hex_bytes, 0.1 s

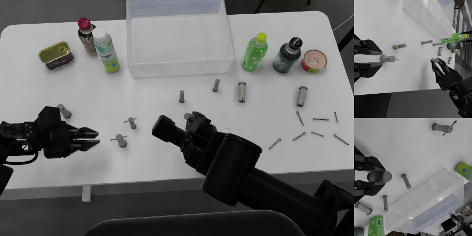R 51 764 305, -8 67 74, 52 -61 60, 20. L -228 742 239, 74 64 22, 28 0 -96, 16. Camera 846, 0 93 38, 100 0 0

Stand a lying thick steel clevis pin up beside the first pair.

89873A7E67FD869942FFF800800800800800800D84
